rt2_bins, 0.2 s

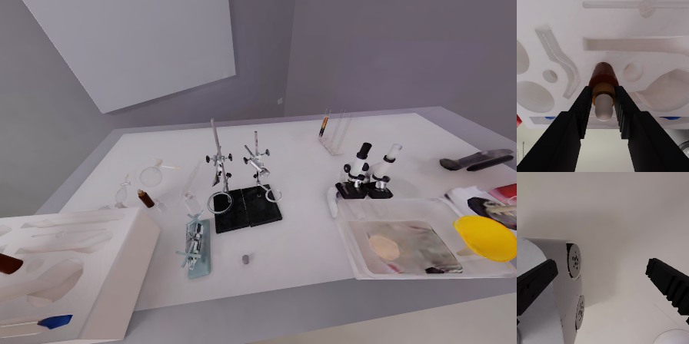R 253 -423 -329, 19 0 -98, -1 -100 0, 82. L 460 626 236, -6 -1 -100, 10 -100 0, 20. Base. Camera 327 0 623, 71 1 -71, 0 -100 -1

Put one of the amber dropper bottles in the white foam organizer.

0 128 128 128 128 128 128 0 128 128 112 128 128 128 210 128 128 128
